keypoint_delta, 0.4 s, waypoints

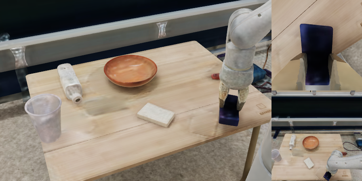R 299 606 762, 0 100 0, 97 0 -25, 49. Camera 665, 0 58 82, 100 0 0

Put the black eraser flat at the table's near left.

R354482454505501486496500516
